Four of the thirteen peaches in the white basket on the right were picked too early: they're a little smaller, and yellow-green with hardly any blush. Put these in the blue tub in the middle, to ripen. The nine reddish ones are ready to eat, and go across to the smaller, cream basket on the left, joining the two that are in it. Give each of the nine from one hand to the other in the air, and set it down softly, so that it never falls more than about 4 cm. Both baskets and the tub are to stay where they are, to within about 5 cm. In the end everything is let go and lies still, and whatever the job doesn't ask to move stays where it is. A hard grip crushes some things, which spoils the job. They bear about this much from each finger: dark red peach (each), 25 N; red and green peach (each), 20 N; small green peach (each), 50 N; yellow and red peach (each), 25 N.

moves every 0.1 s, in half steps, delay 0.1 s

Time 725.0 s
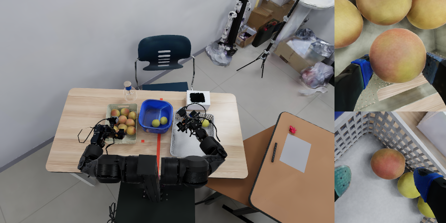C560 R533784401485580558577472558067e560726322 L436797377530592526595474482051e418731313

R509500501 L514530499
R509500501 L509514501
R507502500 L505504499
R507500500
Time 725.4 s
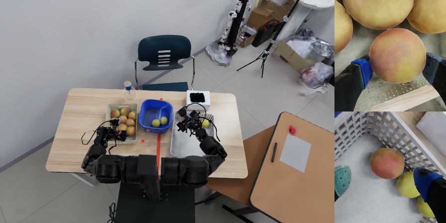C560 R533784401485580558577472558067e560726322 L437801377530592525595474483051e420733314

R504500500
hold
hold
R507524508499506497500 L500500500500502500514
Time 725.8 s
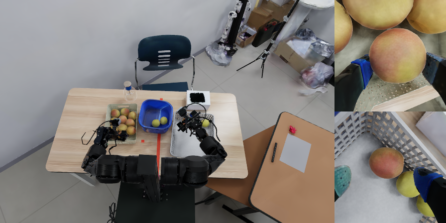C560 R534784401485580558577472558067e559726323 L437801377530592525595473483051e420733314

R509548517500512493500 L498500499500502500511
R506572522499510495500 L493478500500500500505
R507580525 L488458500
R515562518 L478424506505498503500
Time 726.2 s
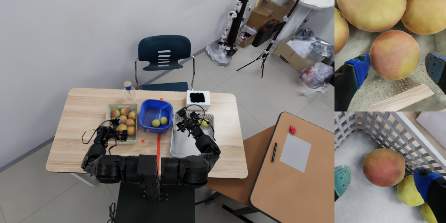C560 R535796405490581558579470554067e552728328 L438796378532591526594472481062e418732313

R515542511 L468404507506496506500
R505518507501500498494 L472390521526486511518
R499506502501500498494 L477388531544476516518
R496500502500500500489 L493404524550476517510
